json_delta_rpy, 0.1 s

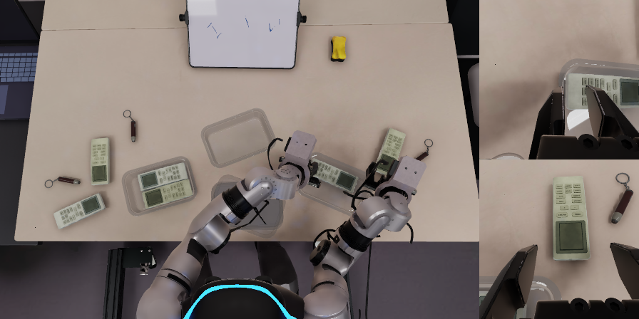R 284 -357 49, 66 -31 -68, -42 -91 0, 69. L 307 -171 54, 40 -49 -77, -41 -85 33, 22. Camera 153 -13 846, 21 1 -98, -2 -100 -2

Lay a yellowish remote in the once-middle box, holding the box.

{"right": {"position": {"x": 1.7, "y": -1.9, "z": -2.3}, "rotation": {"roll": -0.2, "pitch": 0.1, "yaw": -0.2}, "grip": 0.81}, "left": {"position": {"x": 0.2, "y": -0.5, "z": -1.7}, "rotation": {"roll": 0.0, "pitch": 0.1, "yaw": 0.2}, "grip": 0.26}}
